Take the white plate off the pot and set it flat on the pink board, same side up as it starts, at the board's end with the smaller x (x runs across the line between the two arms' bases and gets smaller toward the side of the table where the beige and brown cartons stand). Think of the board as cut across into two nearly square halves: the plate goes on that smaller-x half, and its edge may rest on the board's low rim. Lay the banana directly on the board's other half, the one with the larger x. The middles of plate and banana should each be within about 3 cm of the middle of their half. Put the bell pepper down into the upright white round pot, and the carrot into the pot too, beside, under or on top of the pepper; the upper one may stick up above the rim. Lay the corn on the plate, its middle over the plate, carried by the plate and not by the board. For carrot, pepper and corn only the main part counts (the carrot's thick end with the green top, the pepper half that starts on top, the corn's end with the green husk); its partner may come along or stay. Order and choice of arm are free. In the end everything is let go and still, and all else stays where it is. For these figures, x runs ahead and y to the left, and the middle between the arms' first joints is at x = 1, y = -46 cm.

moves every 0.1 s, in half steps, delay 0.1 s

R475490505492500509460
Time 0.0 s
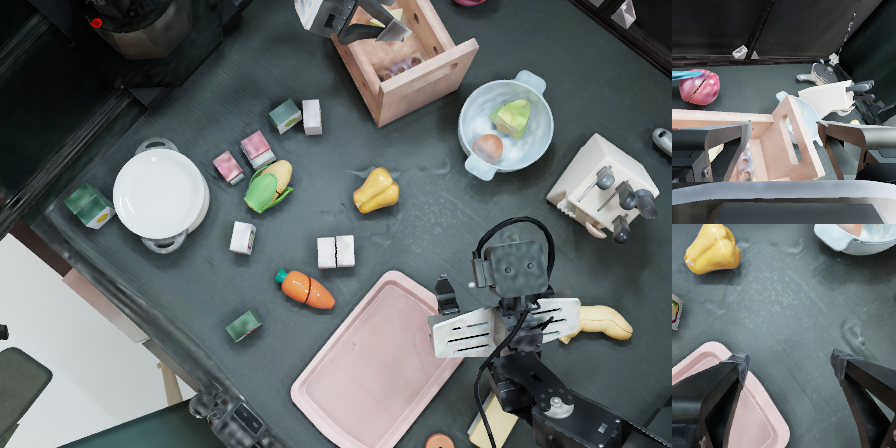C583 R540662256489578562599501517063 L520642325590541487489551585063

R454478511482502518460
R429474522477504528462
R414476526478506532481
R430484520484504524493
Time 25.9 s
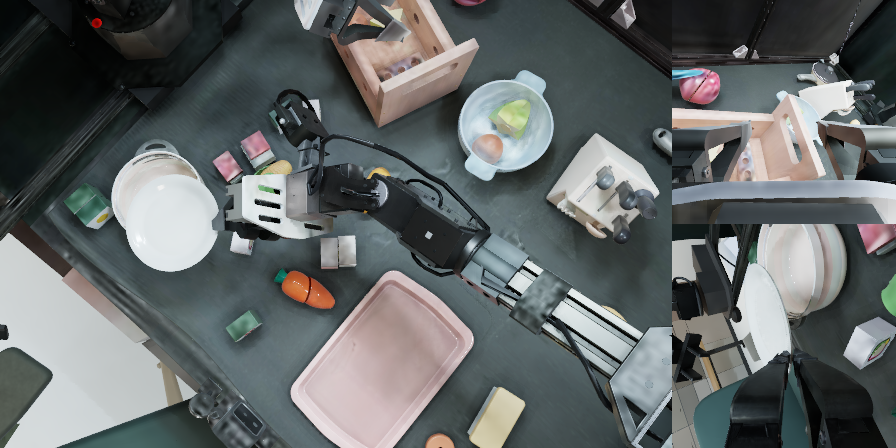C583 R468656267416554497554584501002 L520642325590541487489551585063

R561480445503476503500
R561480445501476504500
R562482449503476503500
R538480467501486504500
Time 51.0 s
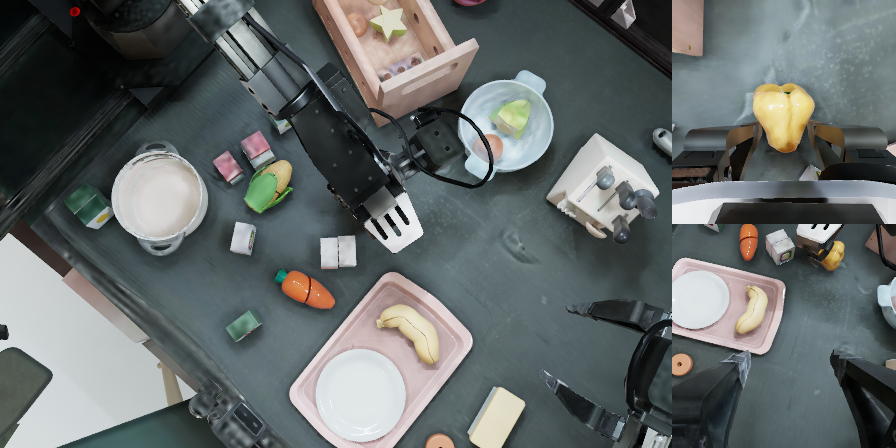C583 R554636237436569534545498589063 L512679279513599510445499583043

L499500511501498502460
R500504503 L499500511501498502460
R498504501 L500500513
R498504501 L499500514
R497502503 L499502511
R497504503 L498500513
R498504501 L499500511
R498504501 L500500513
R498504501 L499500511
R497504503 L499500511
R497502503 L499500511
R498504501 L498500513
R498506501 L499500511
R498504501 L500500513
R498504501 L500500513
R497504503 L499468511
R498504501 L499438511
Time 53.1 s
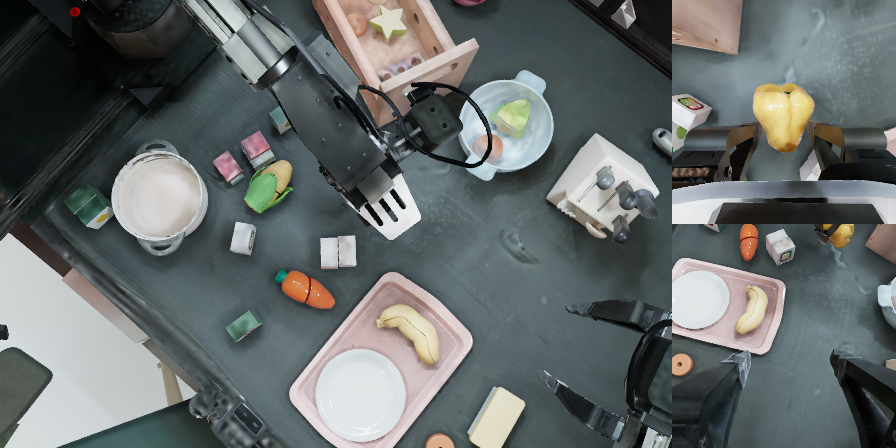C583 R554636237436569533545498589063 L507664282510599510440497580043

L417458495494494502490
L412472499495494504490
L412482502495494504490
L410488503495494504490
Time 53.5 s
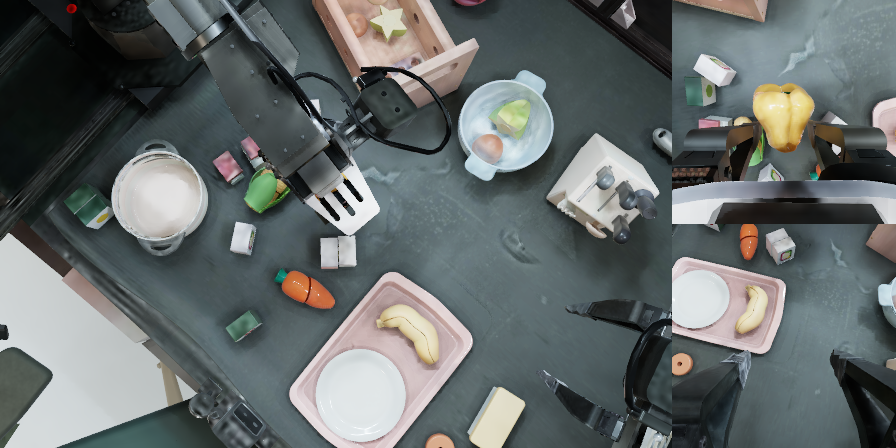C583 R554636237436569533545498589063 L494660281508599508437499578043

L410488503497494503490
L410490503497494503490
L410492506497494505490
L410492506497494505490
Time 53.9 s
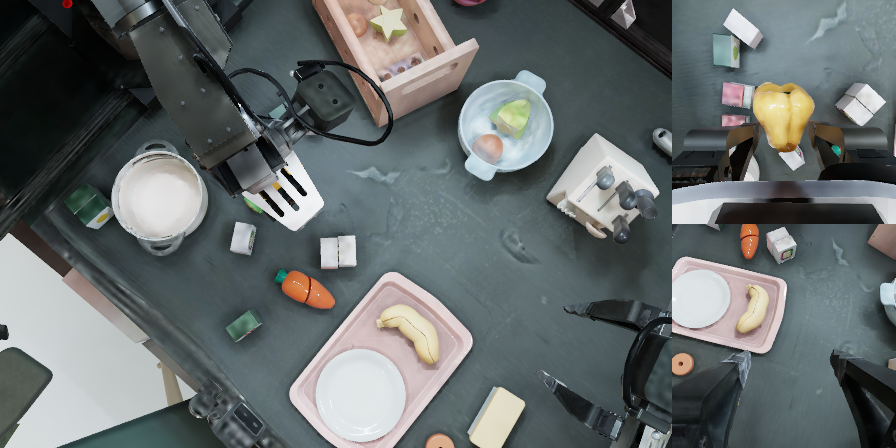C583 R553636237436570533545499589063 L478658281505600506433499574043

L412492505497492505490
L412494505498494504490
L412498505497494503490
L410504506497494505490
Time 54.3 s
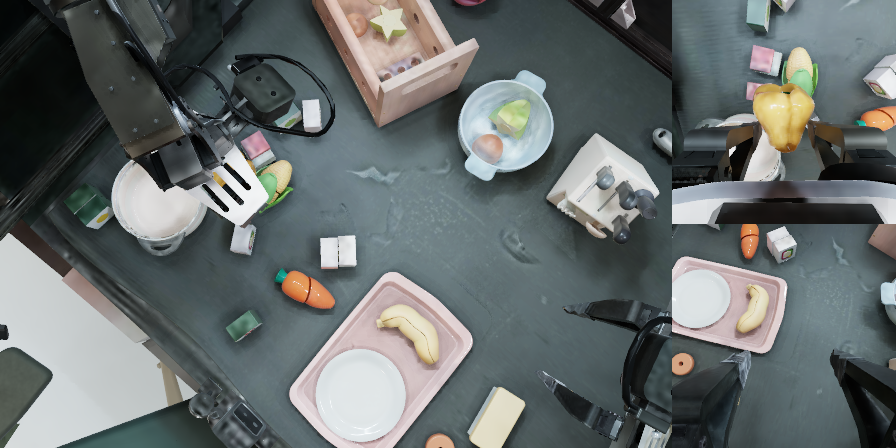C583 R553636237436570533545499589063 L463657281503600504429499570043

L411506507497494505490
L421526507497494505490
L429544506498494504490
L439550505498494504490
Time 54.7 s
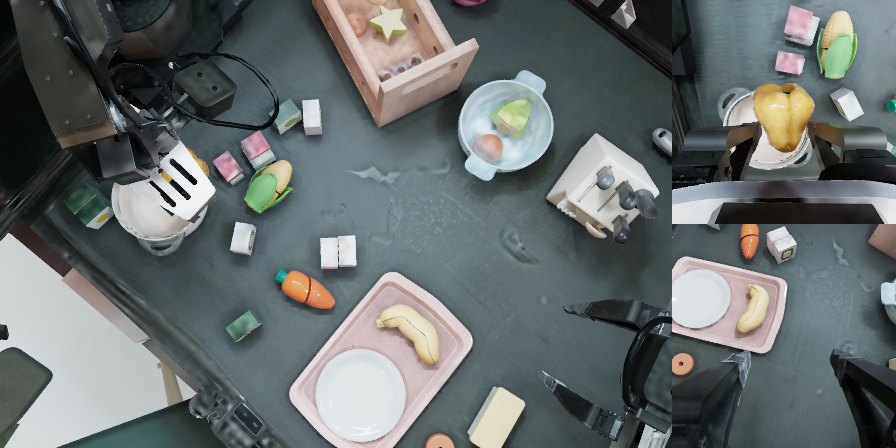C583 R553636237436570533545499589063 L450660282501600502426500567043

R500496503 L458554507
L475556508
L487552509
L488544508503498503490
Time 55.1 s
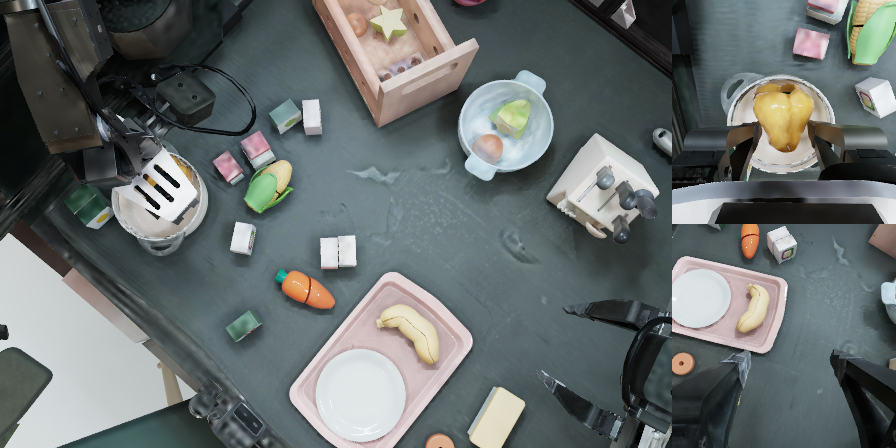C583 R553636237436570532545499589063 L445668282500600500425500566043

L489530509
L492526509
L495526510
L495526510
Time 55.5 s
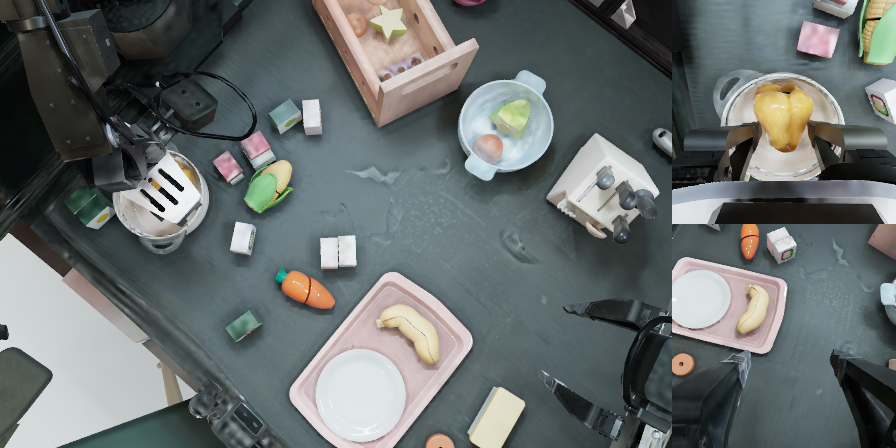C583 R553636237436570533545499589063 L445673281499600500424500565043

L495524510
L495522510
L495522510
L495518510
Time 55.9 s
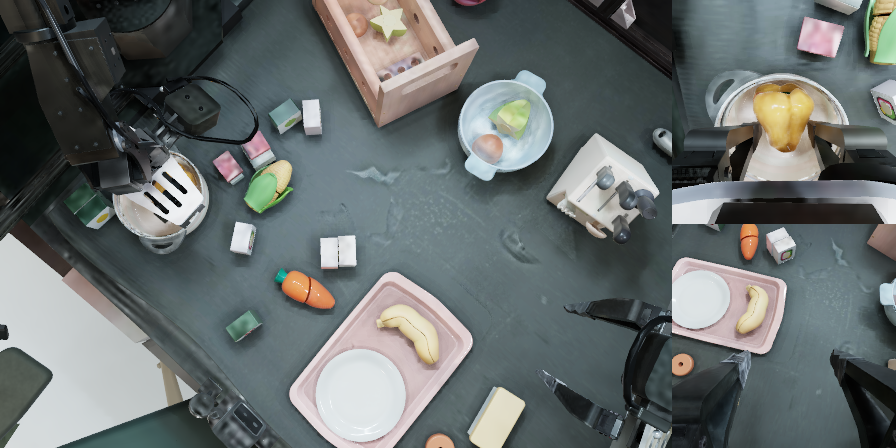C583 R553636237436570533545499589063 L445676281499600500424500565043

L495514510
L495508510
L495508512
L496508511
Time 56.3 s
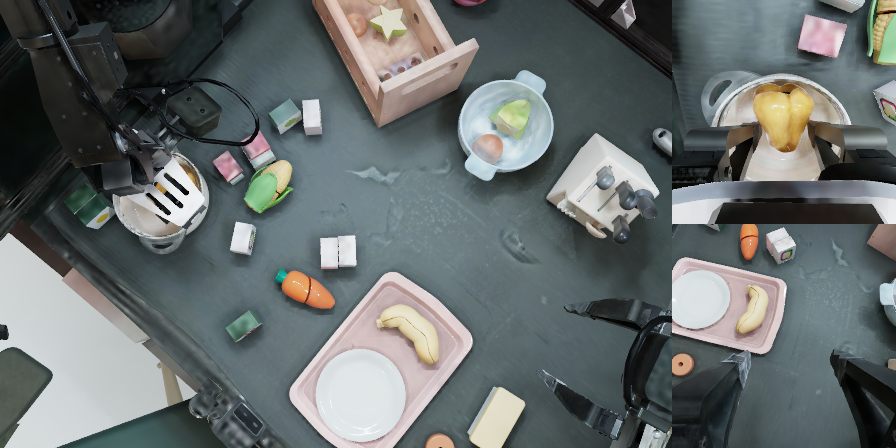C583 R553636237436570533545499589063 L444677282499600500424499565043

L495506510
L496506511
L495506510
L495506510
L496506511
L495506510
L495506510
L495506510
L495506510
L495506510503500500514
L497504508503500500511
L497504505501500502508
L497504505
L498502504
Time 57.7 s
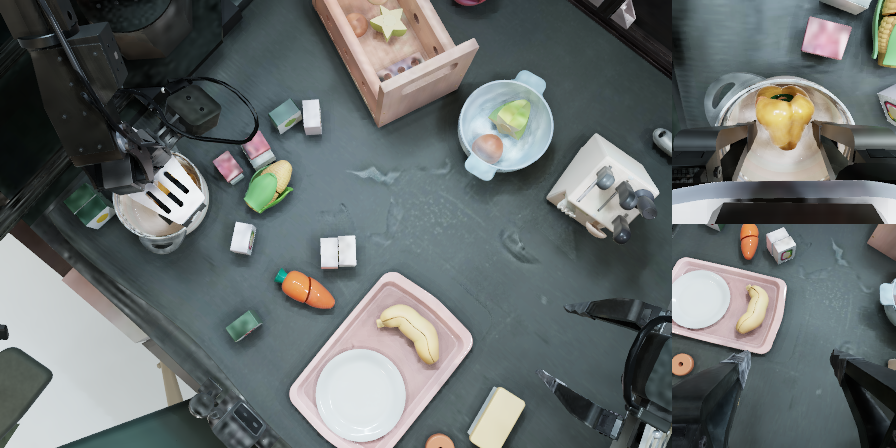C583 R553636237436570533545499589063 L444677282499600501424499565052

hold
L500468503
L503436503502500499500
L529410491510496497510
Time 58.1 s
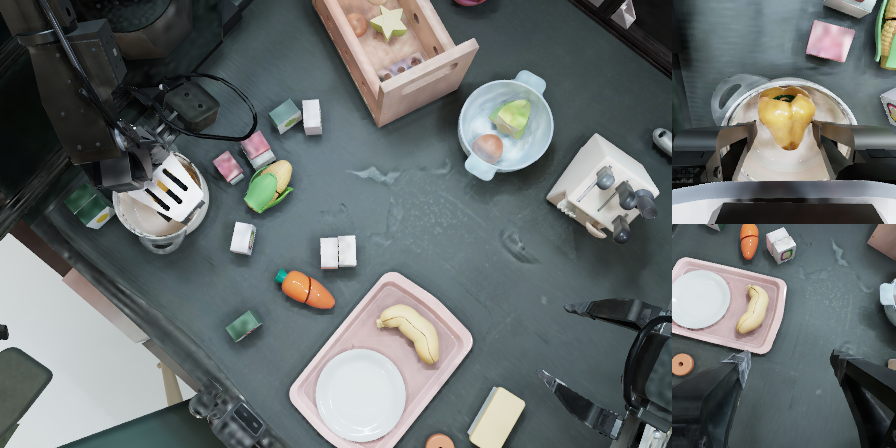C583 R553636237436570533545499589063 L444673284499600502424497565052

L556402479517494496510
L579428475520492496506
L587460475520490496500
L587478475517492496500
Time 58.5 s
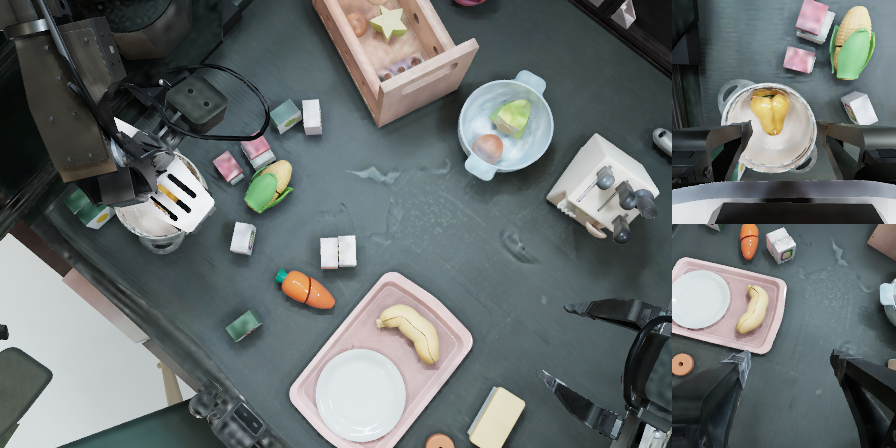C583 R553636237436570533545499589063 L454661280500599514422491562062

L560486480510496497500
L557494483510496497500
L559500483510496497500
L561500485510496497500
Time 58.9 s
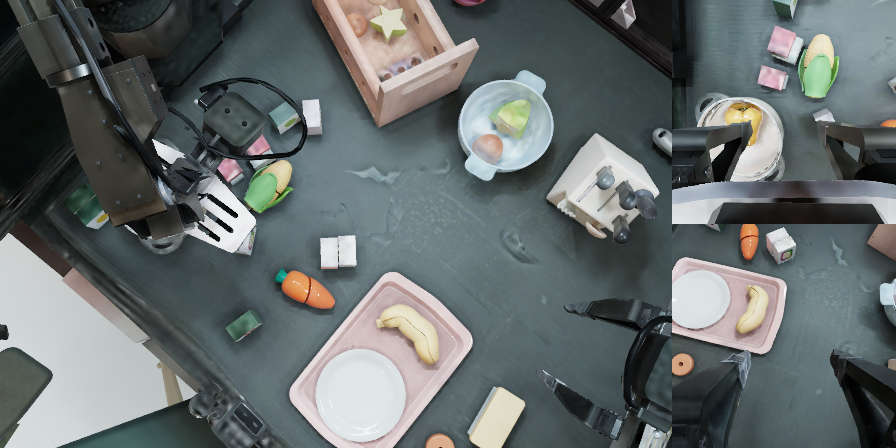C583 R553636237436570533545499589063 L464661277501597522420487559062

L555498487509496498500
L539496490
L529502494503498497500
L523508499
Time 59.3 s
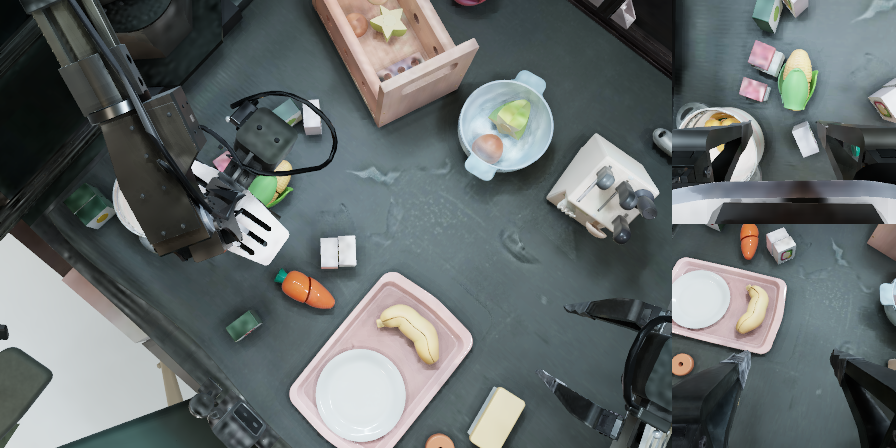C583 R553636237436570533545499589063 L470662276501596527419485557062

L520510499502498499500
L520508499
L518508500502498499500
L517508498
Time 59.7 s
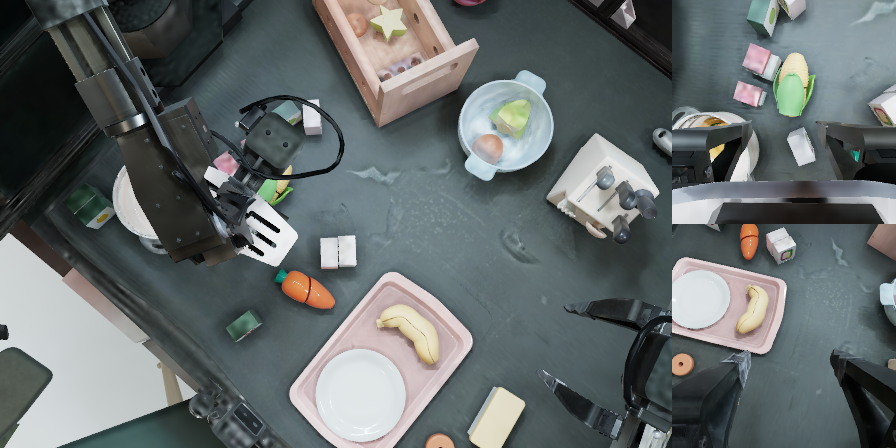C583 R553636237436570533545499589063 L472665277501596529418484556062

L519508497500498497500
L516504497
L515498495
L512494495
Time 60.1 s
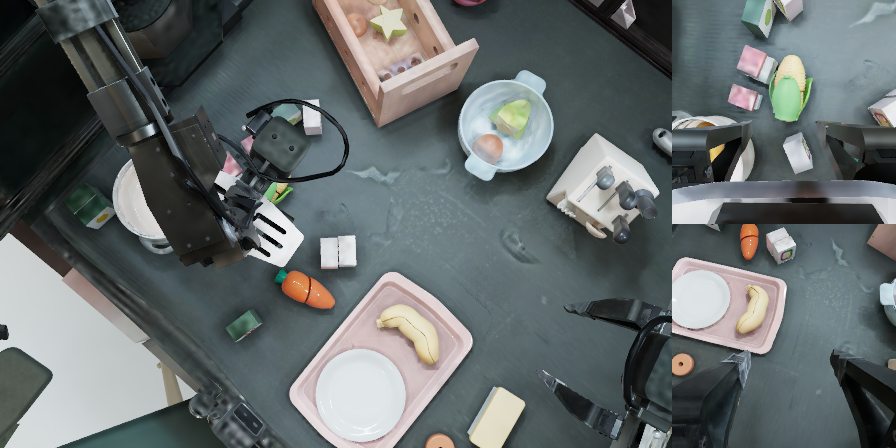C583 R553636237436570533545499589063 L473667277501595530418483555062

L510494497
L512492495
L512492495
L510492497
L510492497
L510492497
L512492495
L510492497
L512492495
L510492497
L509492495
L512492495
L509492495
L510512502
L508528509
L506528513
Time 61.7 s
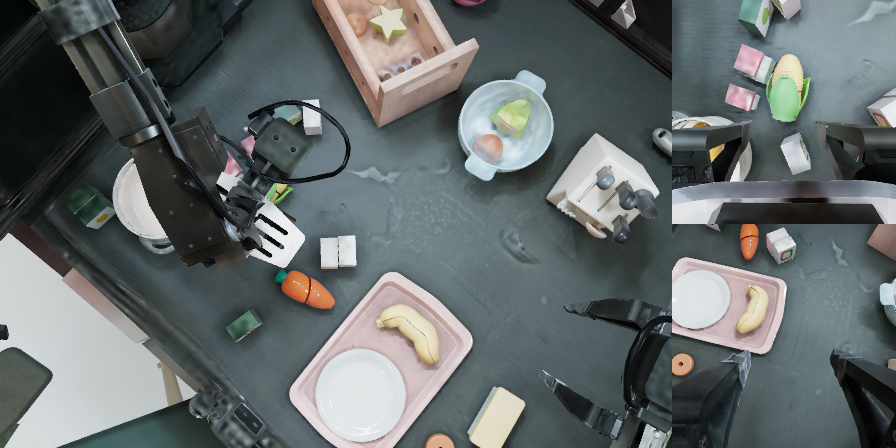C583 R553636237436570533545499589063 L473669277502596530418484556062

L507528515
L507528515
L506526516
L507522515
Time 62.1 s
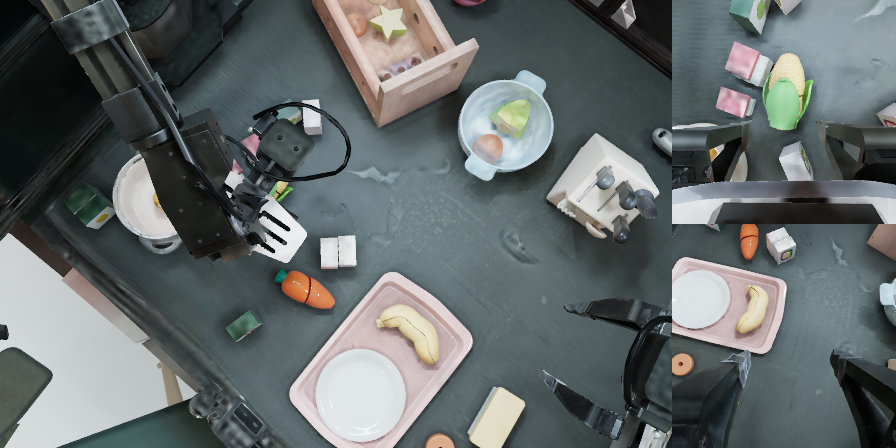C583 R553636237436570533545499589063 L473675279502596529419484556062

L506514510
L506512510
L506510510
L505514512
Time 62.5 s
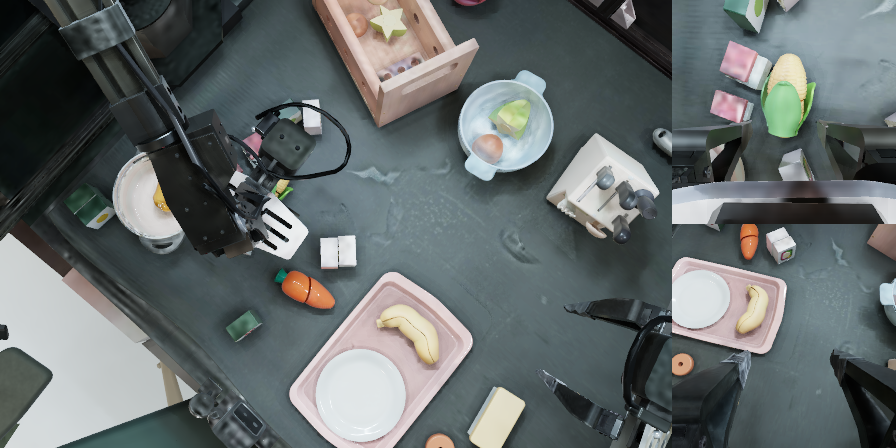C583 R553636237436570533545499589063 L473677279502596529419485556062

L505514512
L506512510
L506506510502498499460
L505500506502498499460
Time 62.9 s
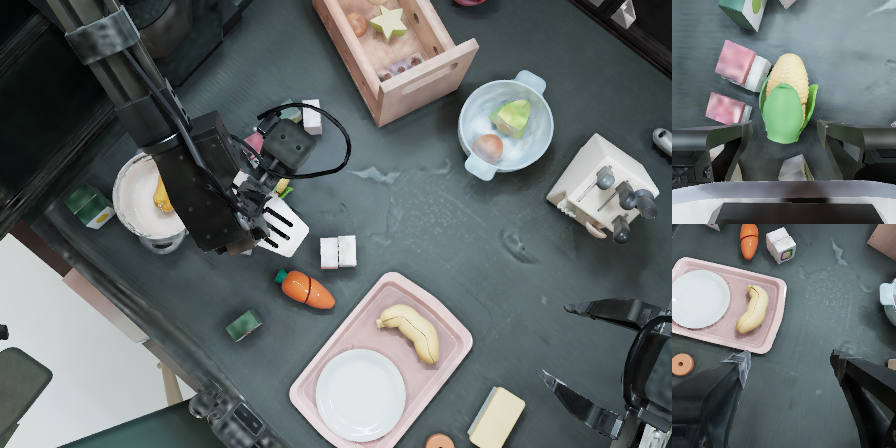C583 R553636237436570533545499589063 L474680280502596529419485556048

L504500507502498499460
L505500506502498499461
L505498506502498499463
L502500506502498499463
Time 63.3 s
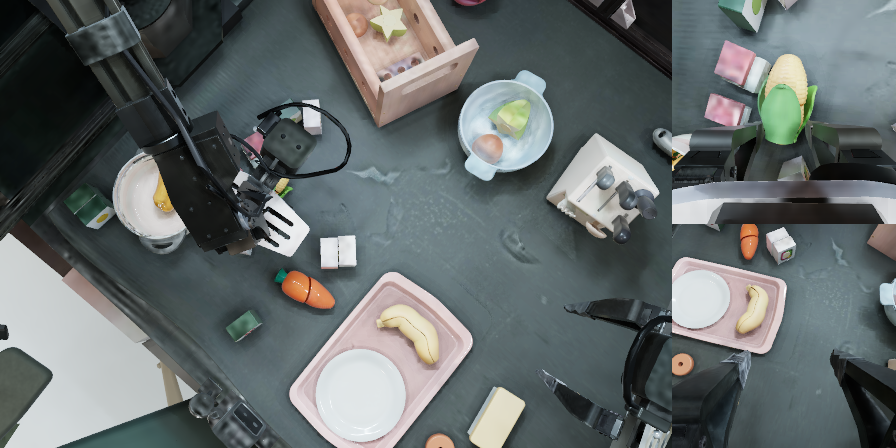C583 R553636237436570533545499589063 L474680280502596529418485556038

L504500505500498500463
L502500506
L502500506
L504498507
L502498506
L504498505
L502500506
L505498506
L502500506
L502500506
L504498505
L504500507
L502500506
L504500507
L510488499
L515480493
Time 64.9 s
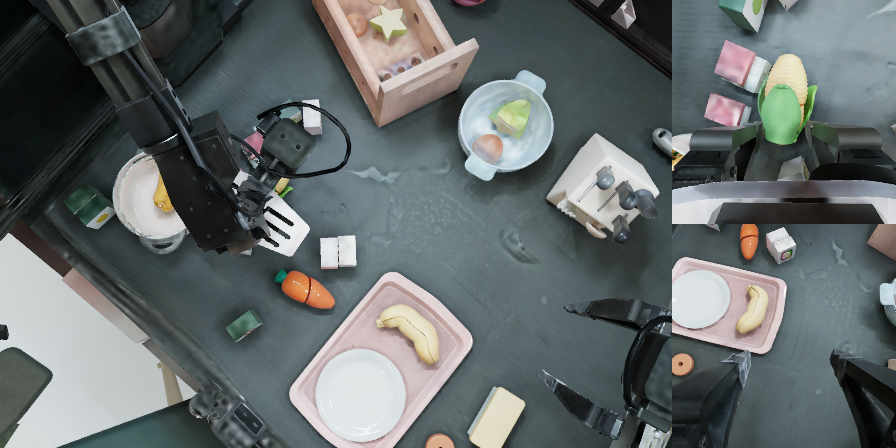C583 R553636237436570533545499589063 L474680280502595530418485555038

L518446490500502500490
L514416488
L522400468493518495490
L532398446489534491490
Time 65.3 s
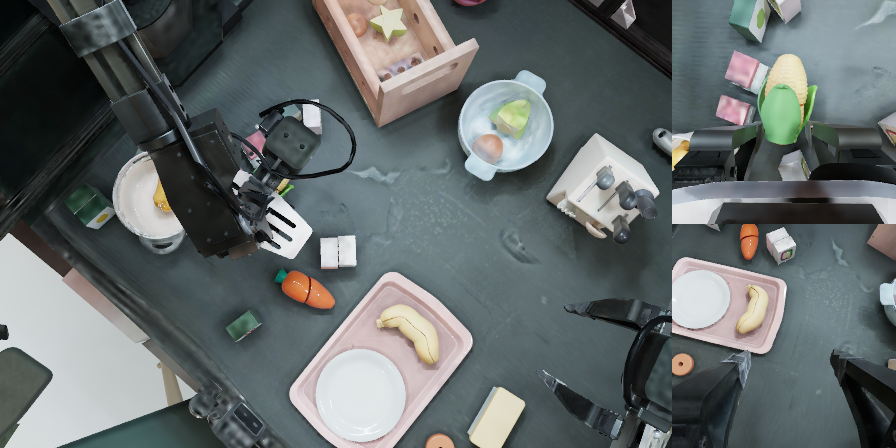C583 R553636237436570533545499589063 L475670279502595531420483558038

L538422428488540489490
L536444419487538490490
L532460427489532494490
L532476427492532494490
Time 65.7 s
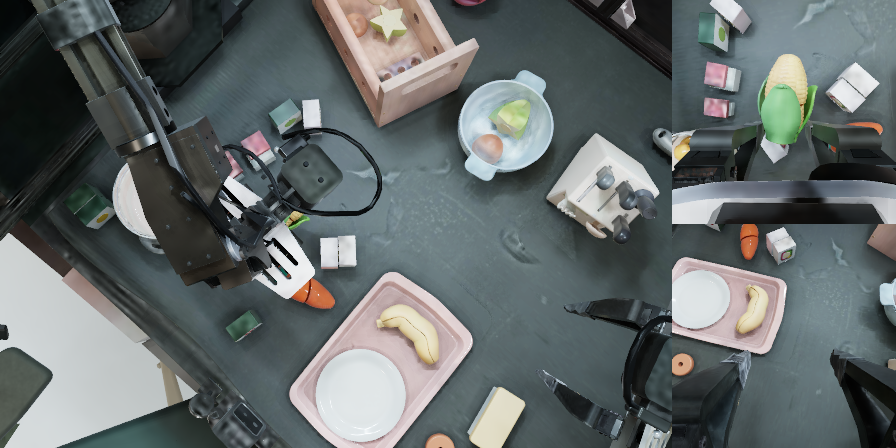C583 R553636237436570533545499589063 L481662268511596524433489574038

L537482423492532491490
L534484426491530492490
L534482423491532492490
L537480418489534491490
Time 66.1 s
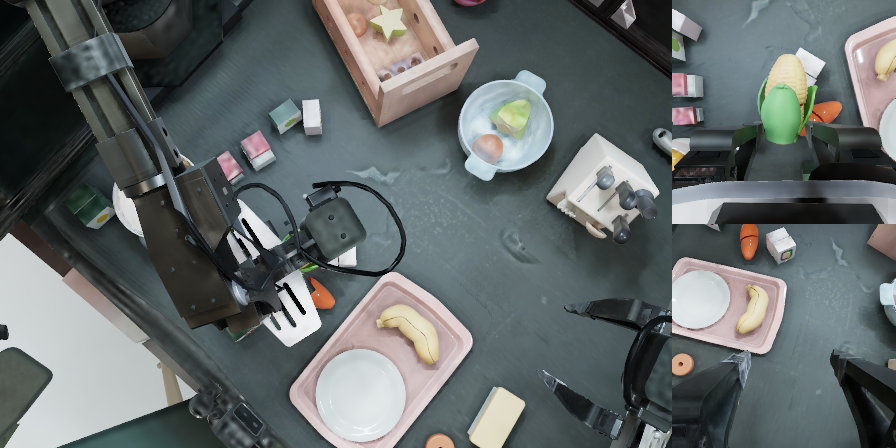C583 R553636237436570533545499589063 L486661257517597519448493585038

L533482424491532492490
L534480420489532491490
L537478418489532491490
L534478423488530492490
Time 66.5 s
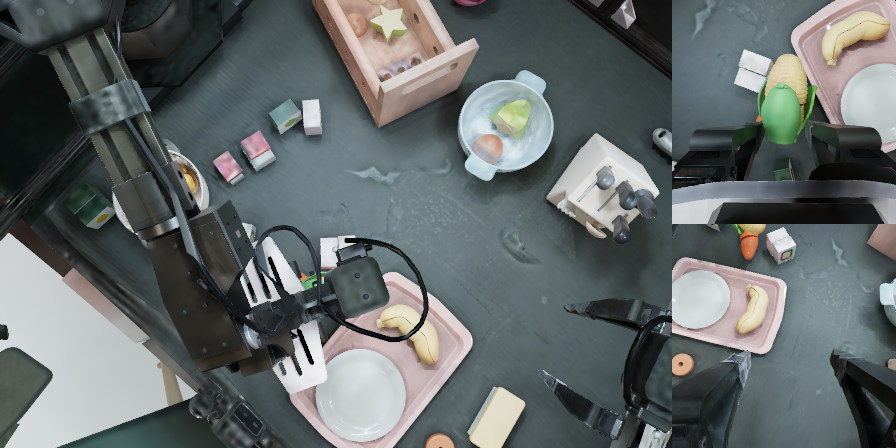C583 R553636237436570533545499589063 L492661243523597510467498594038

L534478420488532492490
L537480418489534491490
L534478423489530491490
L534486423488530492490
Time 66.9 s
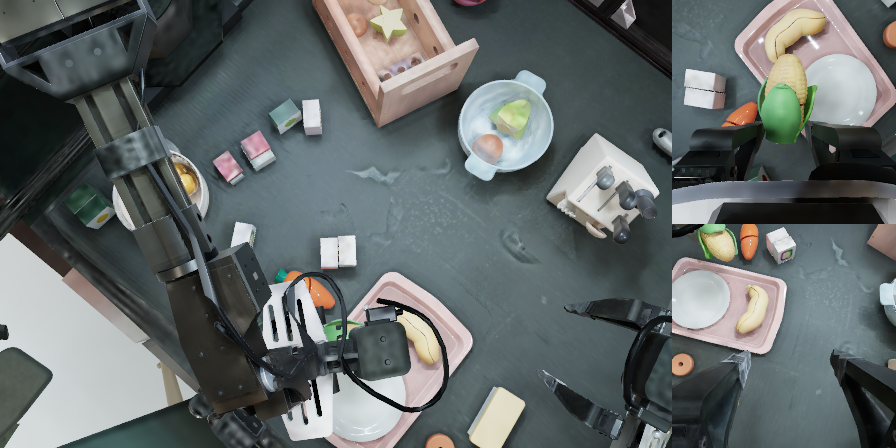C583 R553636237436570533545499589063 L497661232526596503484502599038

L536496422488534492490
L535496428488530492490
L528506444488526492490
L524512461488524492490
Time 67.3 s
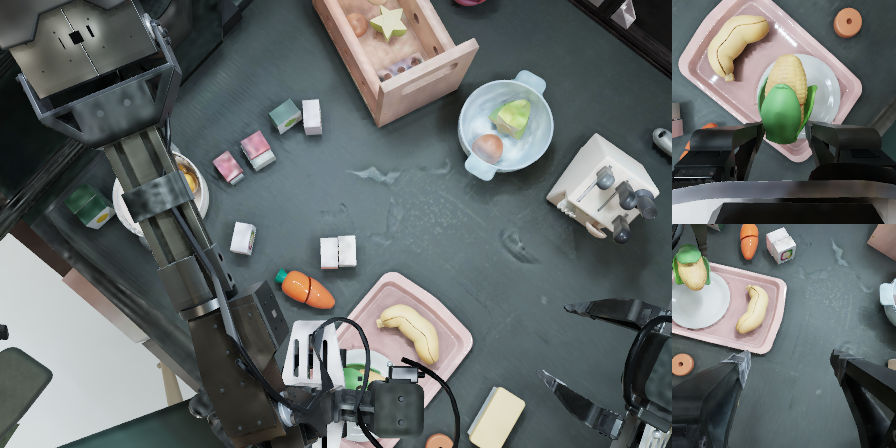C583 R553636237436570533545499589063 L501666221528596494503505600038

L524514469488522492490
L519514479490518495490
L516502488493510495490
L515500495495504497490
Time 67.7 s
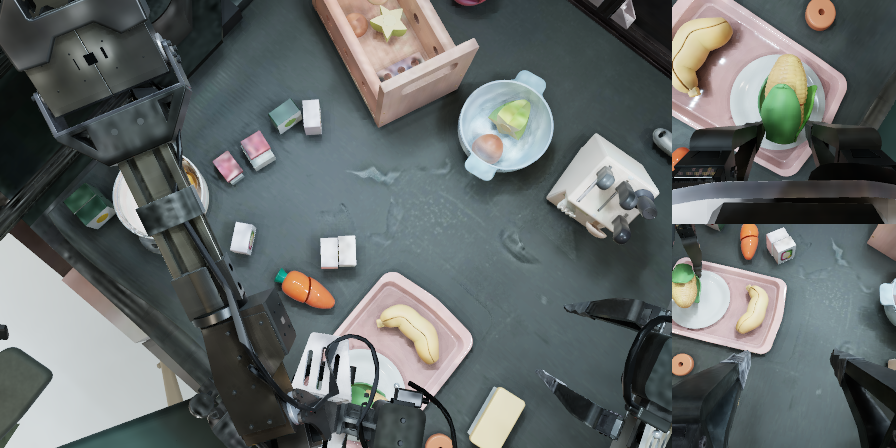C583 R553636237436570533545499589063 L502672215529595486517510598038

L513500500
L513500500
L516498500
L514496501
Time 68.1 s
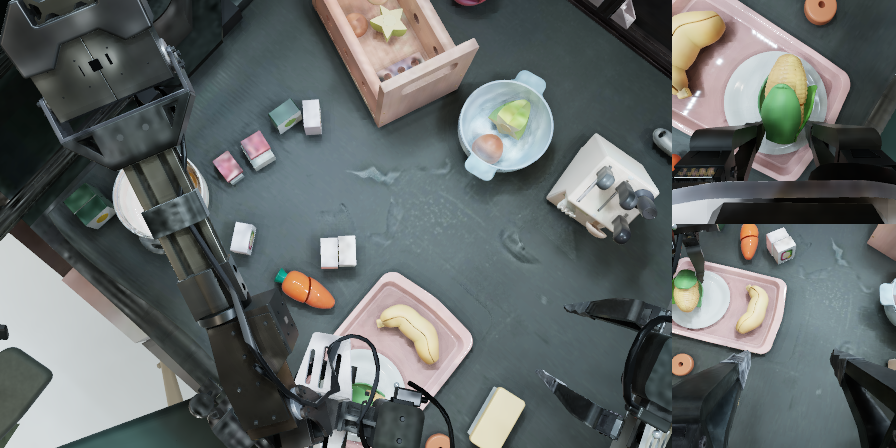C583 R553636237436570533545499589063 L502675215529595485517510598038

L515498503497502497490
L516496500
L514490498
L514486501
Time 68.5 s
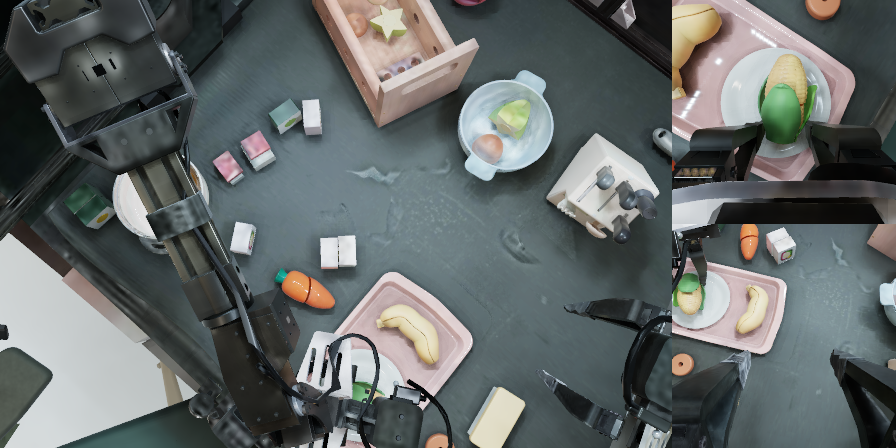C583 R553636237436570533545499589063 L502677215529595485518510598037

L514486501
L514486501
L515486503
L513486502
L513486502
L514486501
L513486502
L513486502
L513486502
L513486502
L514486501
L513486502
L511486501
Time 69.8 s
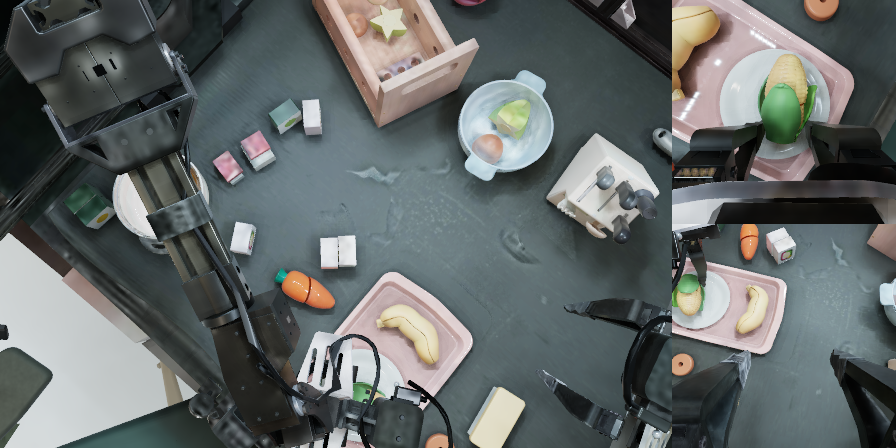C583 R553636237436570533545499589063 L502677215529594484519511598037

L510486502
L510488502
L511488504
L510488502
L510488502
L511486504
L511488504
L511488504
L511486504
L511492504
L510498502
L510496502499498498515
L508496503499498498515
L508498506499498498512
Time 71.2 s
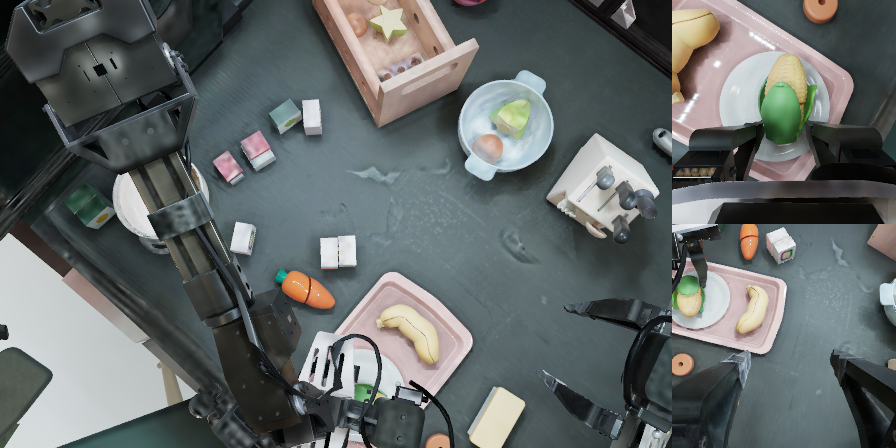C583 R553636237436570533545499589063 L503677215529594484519510598049

L503494500
L500488494
L500486494
L500488494
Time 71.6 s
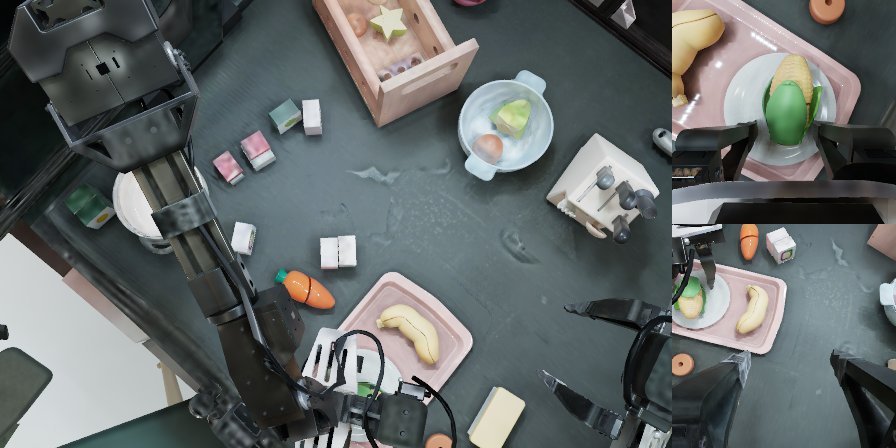C583 R553636237436570533545499589063 L504678216530594484519510598051

L489456502498500501500
L478424511
L459402541509504511500
L445398565518508518500
L445428577520506520500
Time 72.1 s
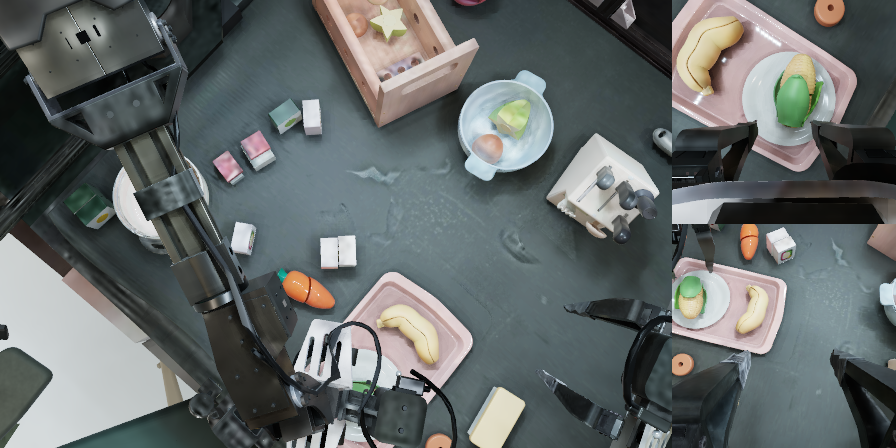C583 R553636237436570533545499589063 L500668221526596489518507598051

L452454576517506520500
L459474575516506518500
L474482556510502512500
L477488556510502512500
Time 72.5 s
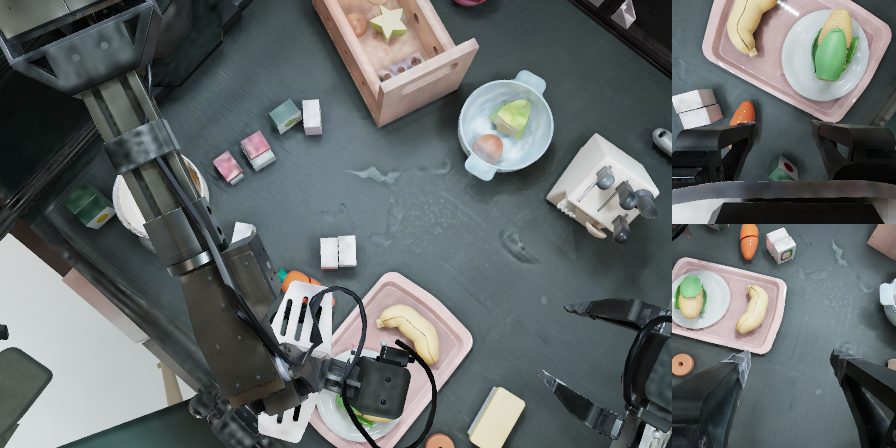C583 R553636237436570533545499589063 L492662235513599500522497598051

L474496556510504512500
L474498556510504512500
L481498548509502511500
L485494531505502506500
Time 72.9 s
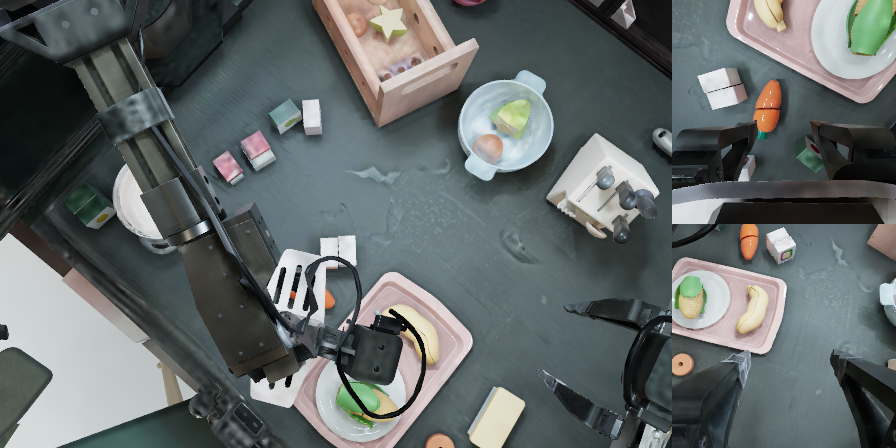C583 R553636237436570533545499589063 L488663245507600507524492597051

L490502522504502505500
L492508515502502506500
L495512512
L496512511501500504500
